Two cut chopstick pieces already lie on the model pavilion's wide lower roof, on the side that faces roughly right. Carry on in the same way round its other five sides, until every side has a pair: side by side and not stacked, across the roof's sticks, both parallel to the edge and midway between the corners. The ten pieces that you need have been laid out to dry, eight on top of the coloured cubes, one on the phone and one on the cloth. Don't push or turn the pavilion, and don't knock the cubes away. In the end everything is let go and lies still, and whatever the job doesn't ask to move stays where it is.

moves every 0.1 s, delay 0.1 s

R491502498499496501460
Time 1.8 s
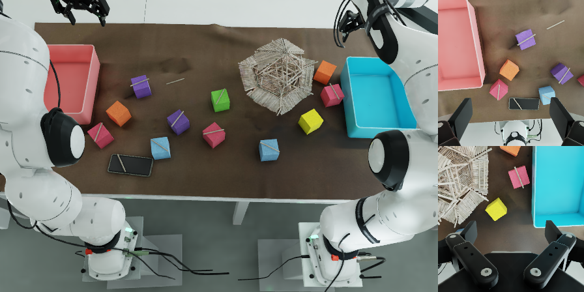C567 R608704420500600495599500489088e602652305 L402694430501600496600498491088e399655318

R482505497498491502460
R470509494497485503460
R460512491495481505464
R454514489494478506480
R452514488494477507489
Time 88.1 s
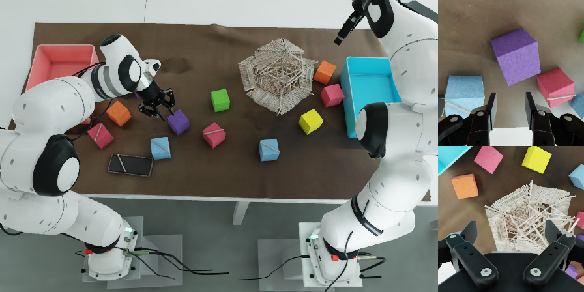C567 R601717435477597491439479424088e602659324 L450769391537590476589474538036e400653305

L450501455491498507500
L451502454491498506500
L451502454491498506500
L451502455492497507500
L452502455492498507500
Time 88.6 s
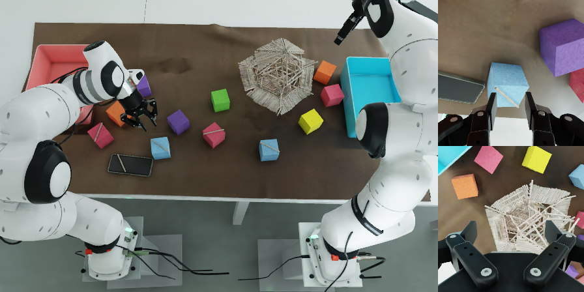C567 R601717435477597491439479424088e602659324 L435771382533589469589482541036e397652300

L453501455492498507500
L453501454492498506500
L454502454492498506500
L454503455493498506500
L457510456493498506500
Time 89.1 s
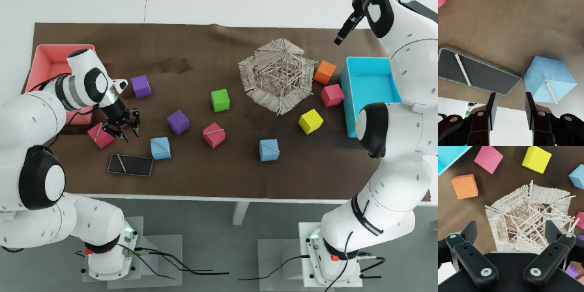C567 R601717435477597491439479424088e602659324 L418774371528588461589491545036e394652296

L460517458493499506500
L468526463494499505500
L476530469496500504500
L483528478497501503500
L487528483498501503500
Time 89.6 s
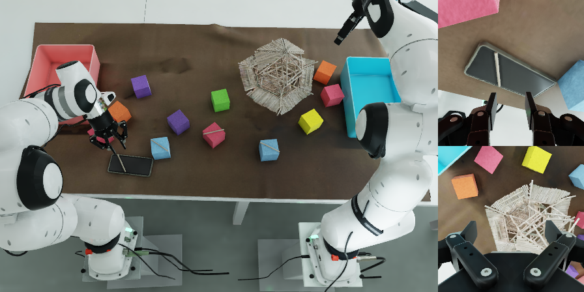C567 R601717435477597491439479424088e602659324 L408780363526587458588496547036e393652294

L490527487498501503500
L491525489498501503500
L492522490498501503500
L493519490498501502500
L495516491
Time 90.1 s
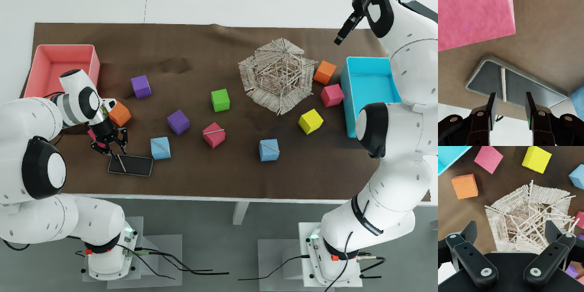C567 R601717435477597491439479424088e602659324 L407788362525587457588498547036e394652299

L496513490
L497512490
L497512490
L498512491
L499509491
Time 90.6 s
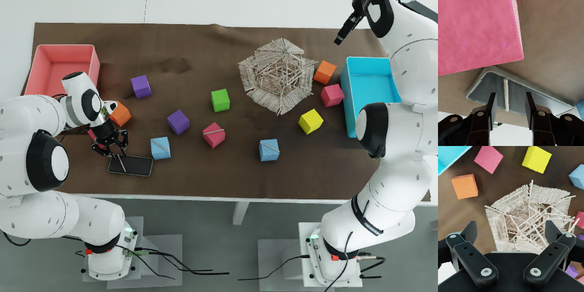C567 R601717435477597491439479424088e602659324 L406792362524587457589499546036e395653303

L499507491
L500505491
L500504491
L500503491
L500503491
L500503492
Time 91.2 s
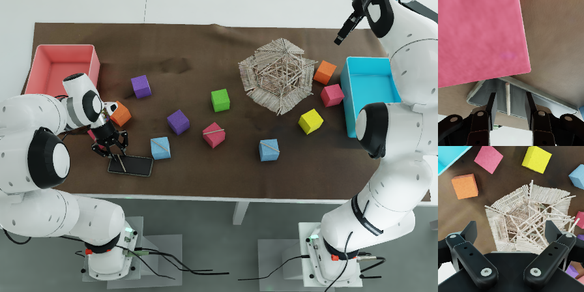C567 R601717435477597491439479424088e602659324 L405793361524587456589499546036e395653304

L501502494
L501500497
hold
hold
hold
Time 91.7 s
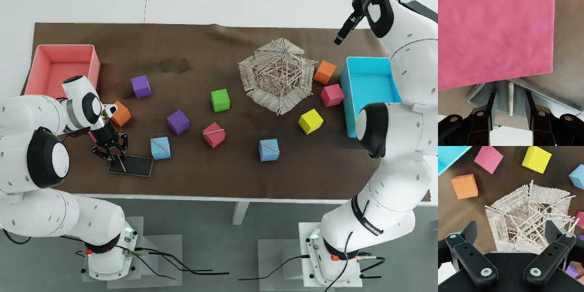C567 R601717435477597491439479424088e602659324 L405794360524586456588499547036e395653304

hold
hold
hold
hold
hold
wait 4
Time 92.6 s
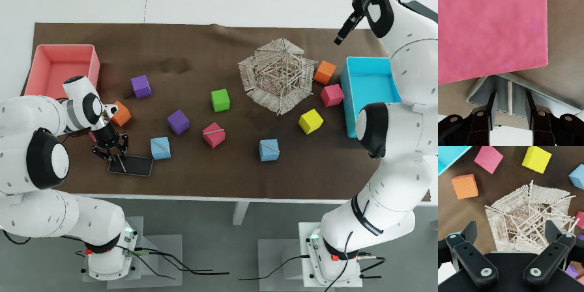C567 R601717435477597491439479424088e602659324 L406794359524586456589499546036e395653304

hold
hold
hold
hold
hold
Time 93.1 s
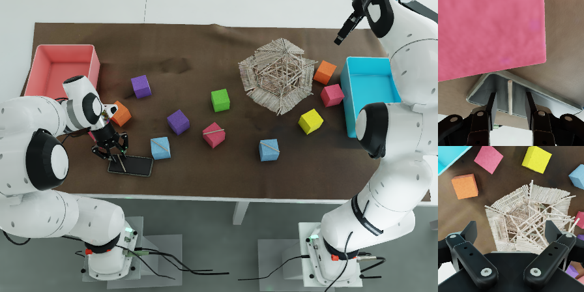C567 R601717435477597491439479424088e602659324 L406794360524587456589499546036e394653303

hold
L499501500
L500503500
L500503500500500500464
L500502500500500500464
L500502500500500500466
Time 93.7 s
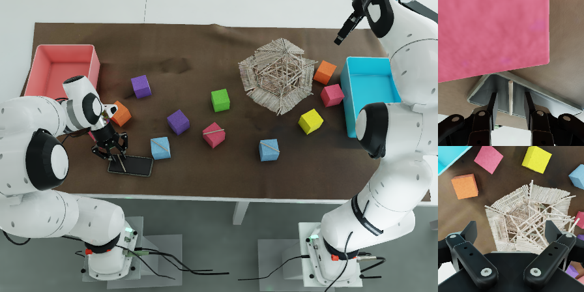C567 R601717435477597491439479424088e602659324 L405794359523587456589500546026e394653303

L500502500500500500483
L500493500
L500483500
L502469502
L504456503
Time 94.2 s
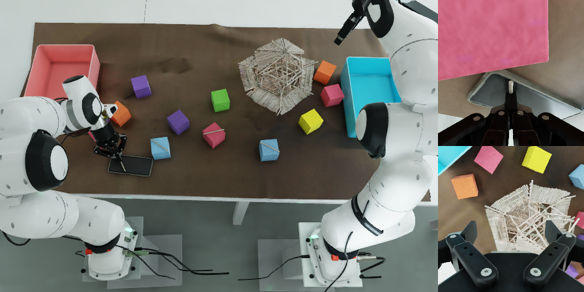C567 R601717435477597491439479424088e602659324 L405793360523587456589500546003e394653302

L511450509500501498498
L517450515500502497498
L526459521500503496498
L533469525500504496498
L541478529499504494498
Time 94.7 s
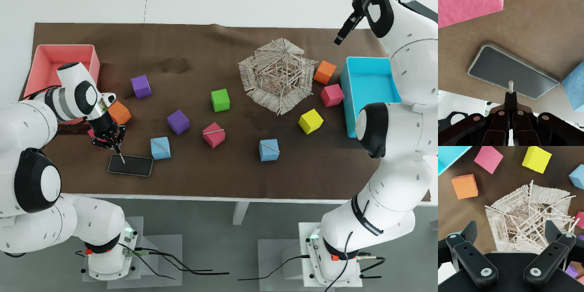C567 R601717435477597491439479424088e602659324 L409778364524588458589497545003e393652293

L546484531498504493498
L547488533497504493498
L546492534496504493498
L546493535496504493498
L546494536496504493498
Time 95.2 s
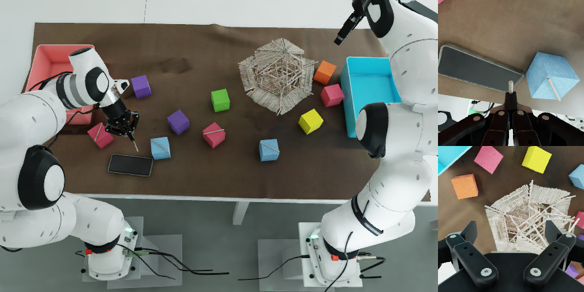C567 R601717435477597491439479424088e602659324 L422772373527588460591490541003e395652297

L546494536496504492498
L547493536497505492498
L547493536497505491498
L548493536497506491498
L548493536498506491498
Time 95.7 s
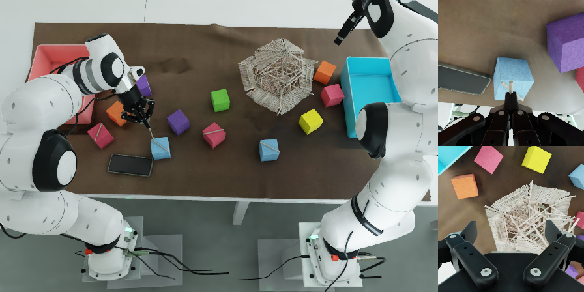C567 R601717435477597491439479424088e602659324 L438768385531586460591484538003e399653308

L548494536498506491498
L548495536498506491498
L548495535498506491498
L549495535498506491498
L549495535498506490498
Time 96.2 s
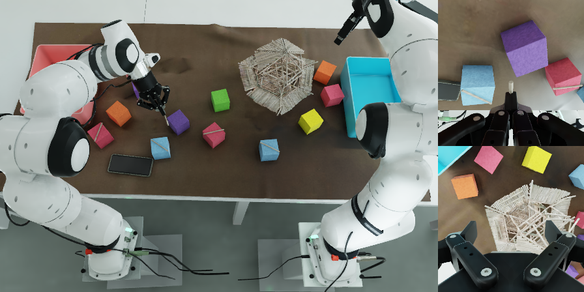C567 R601717435477597491439479424088e602659324 L452765396535585461591478534003e404656318

L550495535498507490498
L549496535498507490498
L550496535498507490498
L550497535498506490498
L551497535498506491498
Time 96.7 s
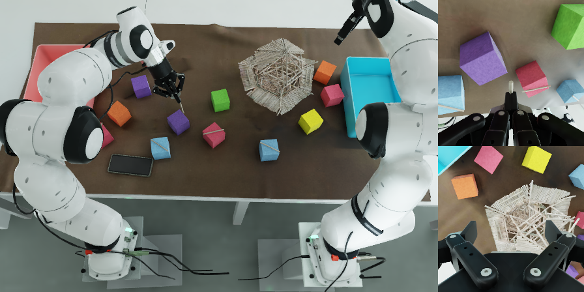C567 R601717435477597491439479424088e602659324 L466761407539583461591471530003e409660327

L551497535498506491498
L551497534498507490498
L552498534498507490498
L552499533498506490498
L553499532498506490498
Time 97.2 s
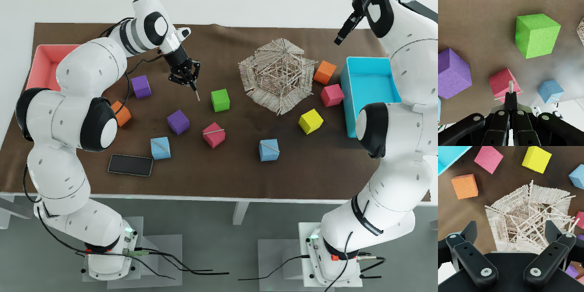C567 R601717435477597491439479424088e602659324 L481758418543581461590464525003e414666337

L554500531498506490498
L554500530499506491498
L555501529499506491498
L556501527498506491498
L558502524498505491498
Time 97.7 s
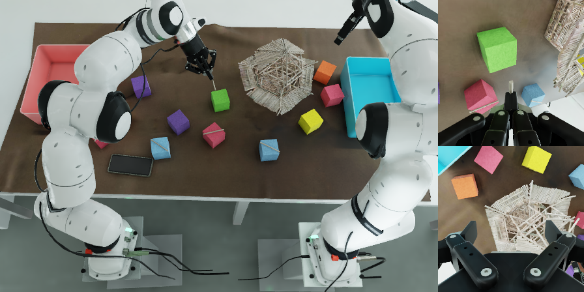C567 R601717435477597491439479424088e602659324 L495756427546580462589458520003e420673345

L559504522498505491498
L558507519498505491498
L554509515497505491498
L543509511497504492498
L537511509496503493498
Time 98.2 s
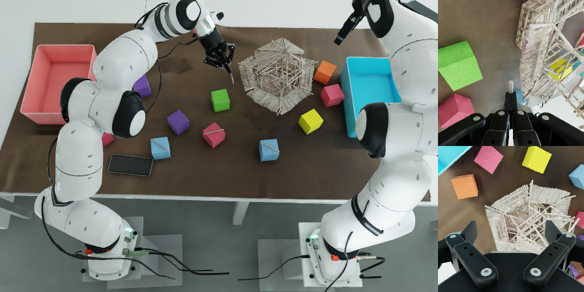C567 R601717435477597491439479424088e602659324 L512756433550578462587452515003e426683353

L531511507496503494498
L529511505496503494498
L524509503496502495498
L521511501496502495498
L518512500496502495498
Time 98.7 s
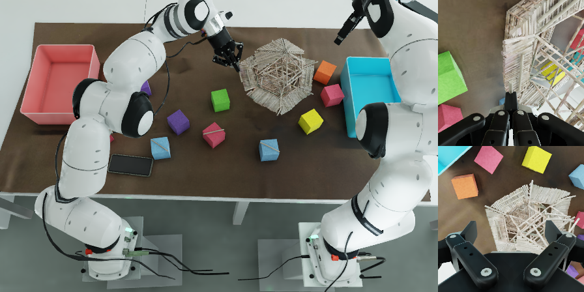C567 R601717435477597491439479424088e602659324 L519758436551577461586450513003e429690357

L517513499496502495498
L516513499496502495498
L516514499496502495498
L515515499496502495498
L515514499497502495498
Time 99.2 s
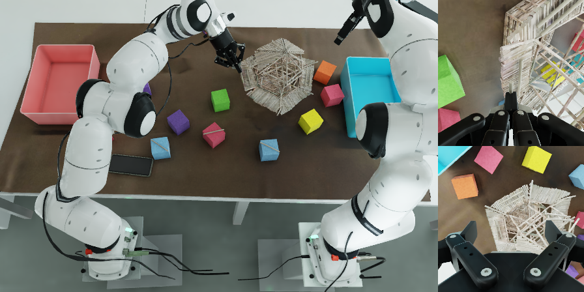C567 R601717435477597491439479424088e602659324 L520760436551577461586450513003e430692358

L514512499497502495498
L513510499497502495498
L513508499497501495498
L513508499497501495498
L513508499497501495498
L513508499497501495498
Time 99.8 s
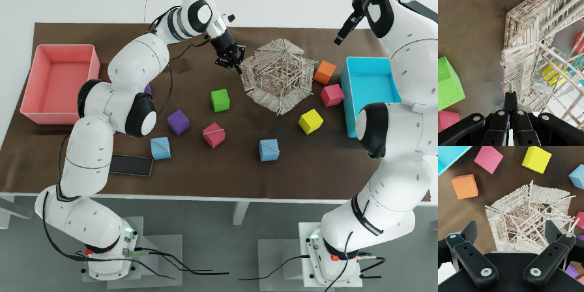C567 R601717435477597491439479424088e602659324 L521761436551576460585450513003e431693359

L511508499498502496498
L507506500499502497498
L503502500
hold
L498496498
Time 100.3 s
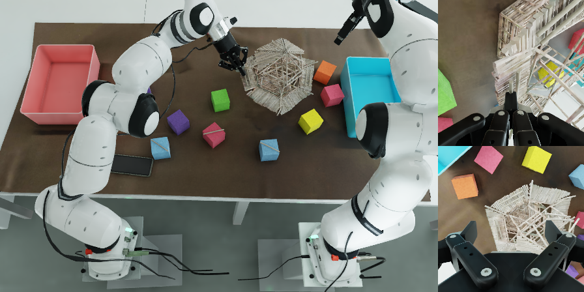C567 R601717435477597491439479424088e602659324 L524764436554573458584447514003e432697360

L498496498
L497498498
L497499498
L497500498
L497500498
L497500499
L497500499
L497500499
L497502498
L497505498
L498505498500500500514
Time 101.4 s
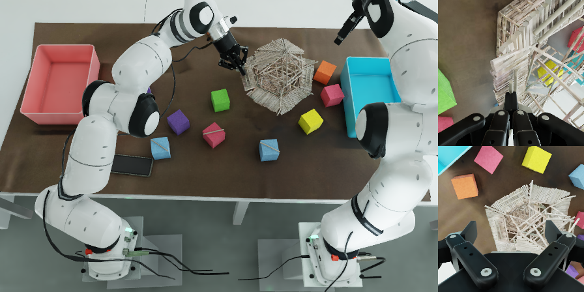C567 R601717435477597491439479424088e602659324 L524764436553573458583447513003e431697361

L498504499500500500508
L492497502500500500507
L485491504501499500495
L472486503501500501500
L462484500502500502500
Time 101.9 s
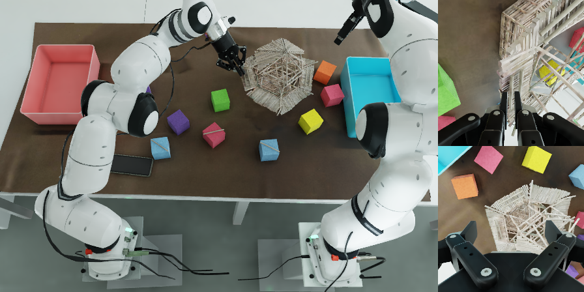C567 R601717435477597491439479424088e602659324 L521763437554573458583446513010e430695360

L454488493503501504526
L451493486505501505526
L450499479505502507524
L451504476507502508511
L452507475508502508500
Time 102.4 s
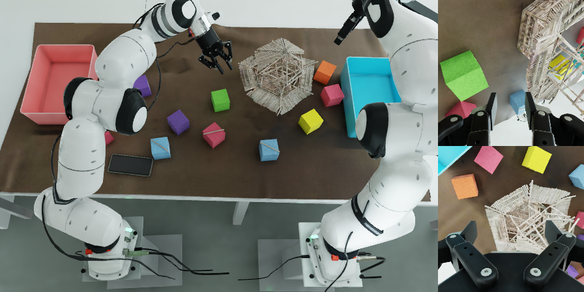C567 R601717435477597491439479424088e602659324 L506759435551576459585448510036e424685356

L453509475508502508500
L452509476508502507500
L452509477508501507500
L451509478509501507500
L451508478509502508500
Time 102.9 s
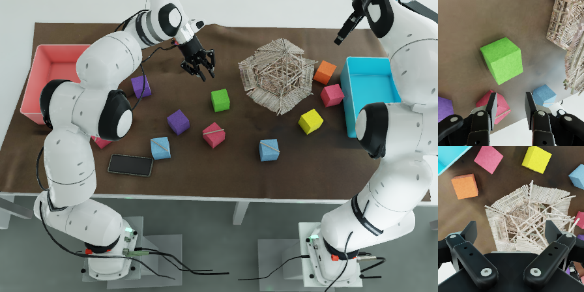C567 R601717435477597491439479424088e602659324 L489761428545581463588453505036e418673346

L452507478509502508500
L453506479509502508500
L453506480509502508500
L453506480509502507500
L453505481509502507500
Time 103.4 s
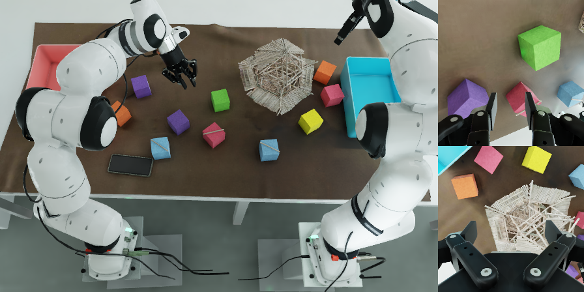C567 R601717435477597491439479424088e602659324 L469764420538587469592460499036e412663334

L453505481509503507500
L453504482509503508500
L454504482509503508500
L454503483509503508500
L454503483509503508500
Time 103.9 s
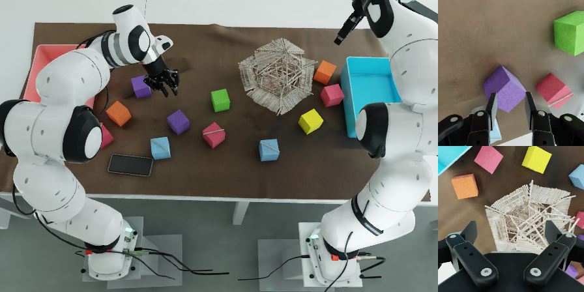C567 R601717435477597491439479424088e602659324 L452766413530592474594467494036e406658323

L454503484509503507500
L454502484510503507500
L453502485510503507500
L453501485510503508500
L454501485509503508500
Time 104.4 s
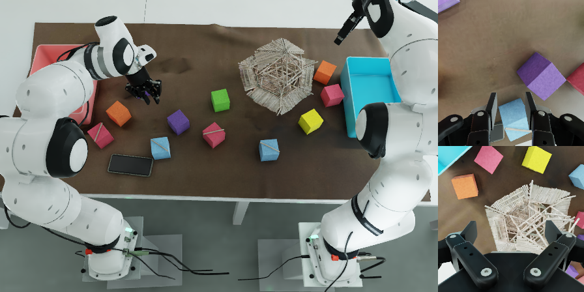C567 R601717435477597491439479424088e602659324 L435769406523595479596474489036e401654313

L454500485509503508500
L454500486509503508500
L454500486510503508500
L453499487510503508500
L454499487510504507500
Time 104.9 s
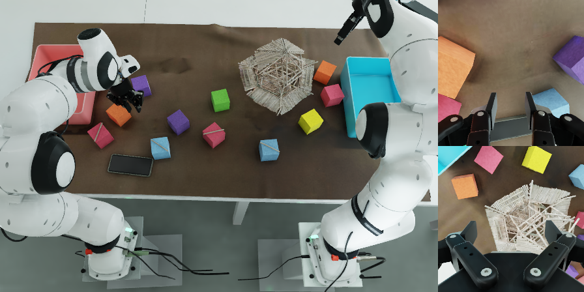C567 R601717435477597491439479424088e602659324 L419771400516597484597481485036e397653303

L454498487510504507500
L453498487510504508500
L453498487510504508500
L454497487510503508500
L456500489509503508500
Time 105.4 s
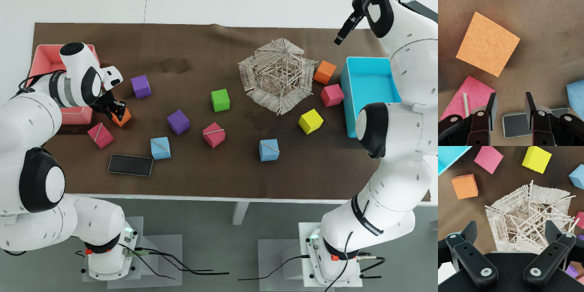C567 R601717435477597491439479424088e602659324 L402773393509599490598489481036e394652293

L460501491509503507500
L469500496508503506500
L476504499507503505500
L481505503506503505500
L484506505506502505500
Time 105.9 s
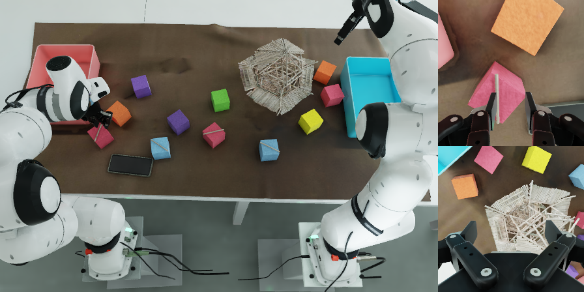C567 R601717435477597491439479424088e602659324 L390777387504600495598495478036e393653286

L487506507505502504500
L490505508505502503500
L491505510504502503500
L491503511504502503500
L492503512504501504500
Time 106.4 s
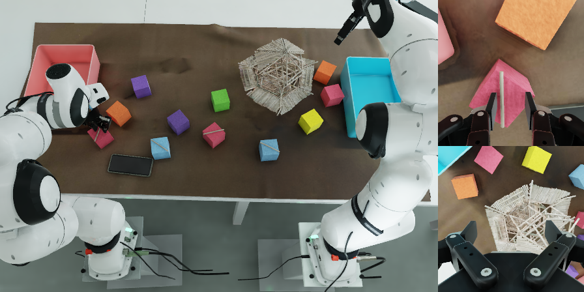C567 R601717435477597491439479424088e602659324 L388781385503600497597496478036e393653286

L492505513504501504500
L492506514503501504500
L492504514503501503500
L491502514503501503500
L491501514502501503500
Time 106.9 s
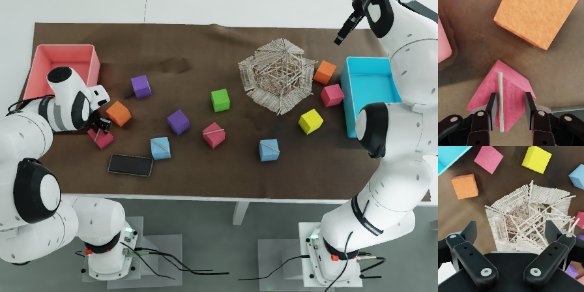C567 R601717435477597491439479424088e602659324 L388782385503600498597496478036e393653287

L492501513502501503500
L492501513502501503500
L492501513502501503500
L492501512502501503500
L494501510
L495501508
